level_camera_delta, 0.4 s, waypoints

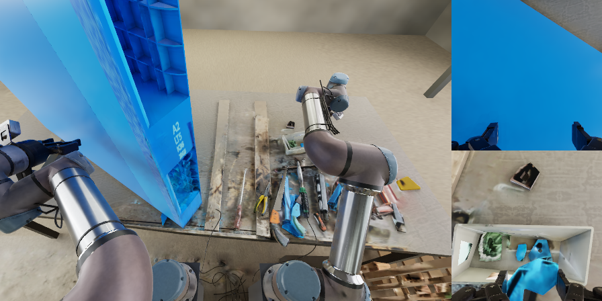R 541 807 833, 0 100 0, 96 0 27, 61. L -542 526 449, 2 56 83, -100 0 3, 87. Camera 990, 2 78 62, 100 -2 0

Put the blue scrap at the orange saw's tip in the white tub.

R500656498500500500490
